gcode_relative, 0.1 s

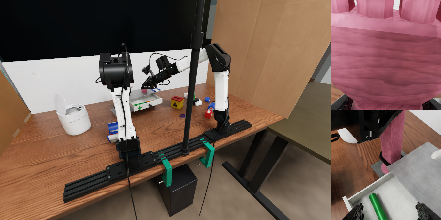R 399 63 224, 39 80 -47, 90 -44 0, 46. L 488 225 236, 97 17 -16, 17 -98 1, 48. Camera -386 284 528, 77 -37 -51, -43 -90 0

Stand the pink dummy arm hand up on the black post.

T1 G91 G1 X0.0 Y0.0 Z0.0 A0.0 B0.0 C0.0 S45.5
T2 G91 G1 X0.1 Y0.2 Z-2.9 A0.0 B0.0 C0.0 S35.7
